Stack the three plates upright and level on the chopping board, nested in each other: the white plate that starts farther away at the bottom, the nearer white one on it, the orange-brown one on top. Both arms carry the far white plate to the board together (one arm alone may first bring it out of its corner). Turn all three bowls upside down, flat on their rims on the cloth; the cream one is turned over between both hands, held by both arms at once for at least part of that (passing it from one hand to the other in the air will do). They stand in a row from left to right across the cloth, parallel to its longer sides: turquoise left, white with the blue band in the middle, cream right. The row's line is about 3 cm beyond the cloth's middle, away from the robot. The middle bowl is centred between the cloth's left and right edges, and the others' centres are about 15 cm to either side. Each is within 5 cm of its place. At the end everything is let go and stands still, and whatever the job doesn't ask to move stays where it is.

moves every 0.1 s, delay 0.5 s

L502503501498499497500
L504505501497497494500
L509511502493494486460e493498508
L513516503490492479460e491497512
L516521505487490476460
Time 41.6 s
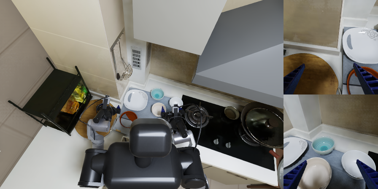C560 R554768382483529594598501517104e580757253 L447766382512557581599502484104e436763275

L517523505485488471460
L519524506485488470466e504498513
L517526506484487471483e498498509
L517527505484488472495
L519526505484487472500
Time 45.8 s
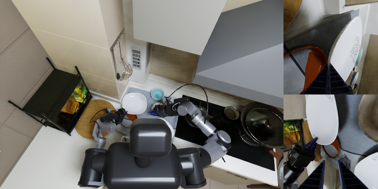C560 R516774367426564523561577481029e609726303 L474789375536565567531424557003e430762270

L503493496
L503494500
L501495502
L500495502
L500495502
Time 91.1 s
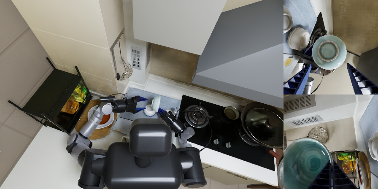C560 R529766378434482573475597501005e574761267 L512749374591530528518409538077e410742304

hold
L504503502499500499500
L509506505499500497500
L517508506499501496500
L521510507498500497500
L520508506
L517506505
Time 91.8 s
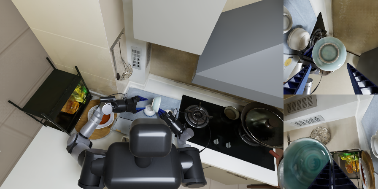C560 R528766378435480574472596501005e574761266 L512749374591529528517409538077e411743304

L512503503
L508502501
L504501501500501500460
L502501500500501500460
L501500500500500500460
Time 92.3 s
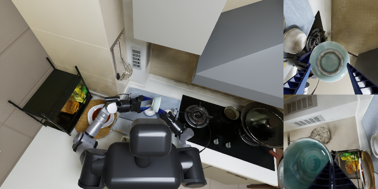C560 R528766378435480574472596501005e574761266 L520753378592526528513409539077e418746306

L502500498500500499460
L502500498500500499460
L502500499500500500460
L502499499
L502499498
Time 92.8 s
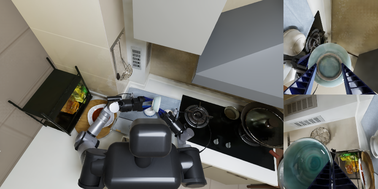C560 R529766378436481574472596501005e574761266 L522754379593526528514409539053e420746308

L502500498
L502500499
L502500499
R499499500500500500521 L502500498
R499499499500500500521 L502500498
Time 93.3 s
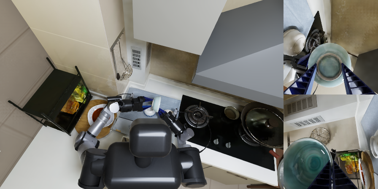C560 R529766378436481574472596501005e574761266 L522754379592526528513409539053e420746307

R505502495500500500515
R511506490e512496492 L501498500
R520509483e516494486
R523512477
R527505481 L498502500502502504490
R530500488 L494505501505503509490
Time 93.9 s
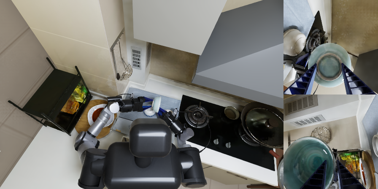C560 R528765377435480573472596501024e575761265 L523754378592526528513409539053e420746307

R520499494 L487511504511505517490
R510501498 L484515504514507522490
R504501499 L481517505517508527490
R504502500 L479519505518509530490
R503503500 L477517507517509529490
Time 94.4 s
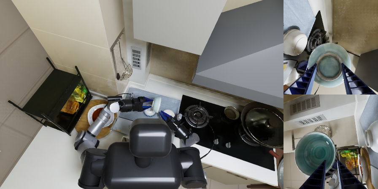C560 R538767368435480573471596501025e580758259 L522755378592529527518409537053e419744309

R503503501 L475517509517509529490e500482514
R503503501e506497500 L472518513517510529490e504484513
R503502501e507497500 L472517515515510529490
R502504500 L468518519515509530490
R502503500 L466518521515509530490
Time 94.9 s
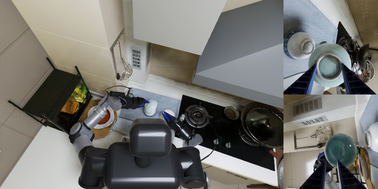C560 R541766367435480573471596501025e582757258 L512765382574560529561421506053e415733317

R502503501 L466520520513508528490
R502503501 L469521519512507526490
R502503501 L482526510507504515490
R502503501 L495530502502502505490
R502503501 L497528500e505517493
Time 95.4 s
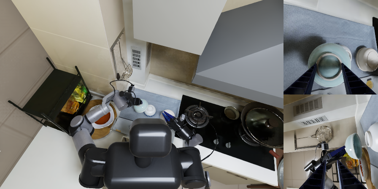C560 R542766367435480573471596501025e584757258 L496775390541581542591468474053e416725324

R502503500 L498522500e505515494
R502502500 L499512501499499499525
L499506501500499500525
L500502501500500500520
L500502499
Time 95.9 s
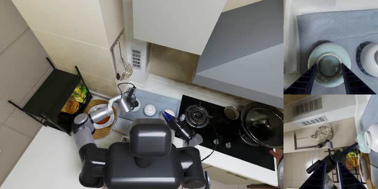C560 R542766367435480573471596501025e584757258 L486787396520583551593500463053e419724325

L497493495
L495484490
L493470486
L493461483
L495462487
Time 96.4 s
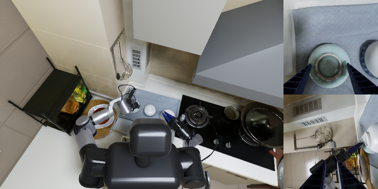C560 R542766367435480574472596501025e584757258 L487792396521584551593499464076e420728324

L497469491
L498484496e498499499
L499494500e501504499
hold
hold
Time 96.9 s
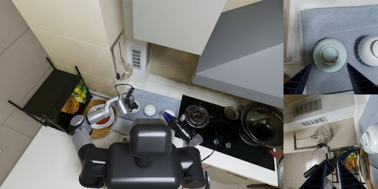C560 R542766367435480574472596501025e584757258 L484780390520584550593499464076e415724324

hold
hold
hold
hold
hold
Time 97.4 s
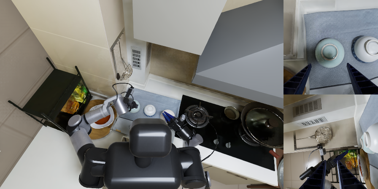C560 R542766367435480574472596501025e584757258 L483774388521584551593499464076e413722323

hold
hold
hold
hold
hold
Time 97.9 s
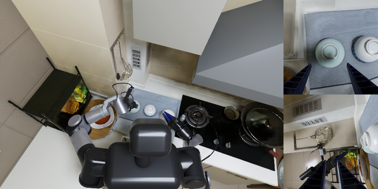C560 R542766367435480574472596501025e584757258 L483774388520584551593499464076e413722323

hold
hold
hold
hold
hold
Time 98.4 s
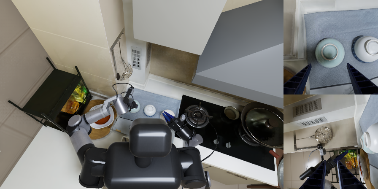C560 R542766367435480574472596501025e584757258 L483774388520584551593499464076e413722323

done
